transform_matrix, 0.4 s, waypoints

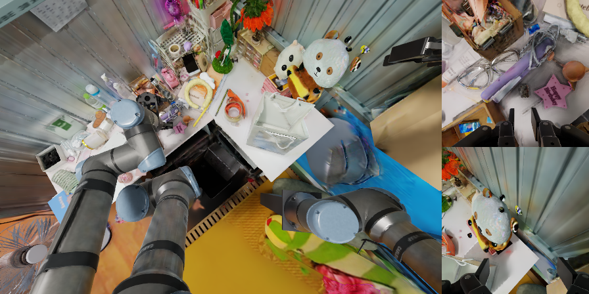R 371 -366 403, 48 1 -88, 0 -100 0, 87. L 302 317 63, 22 15 -96, 9 -99 -13, 25. Camera 75 -2 735, 23 7 -97, 8 -100 -6
right matrix: 0.878 0.004 0.479 0.371 0.001 -1.000 0.006 -0.366 0.479 -0.005 -0.878 0.403; gripper: 0.087
left matrix: 0.971 0.087 0.221 0.302 0.055 -0.987 0.148 0.317 0.232 -0.132 -0.964 0.063; gripper: 0.025

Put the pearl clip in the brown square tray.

left matrix: 0.961 0.220 0.166 0.325 0.213 -0.975 0.061 0.321 0.175 -0.024 -0.984 -0.010
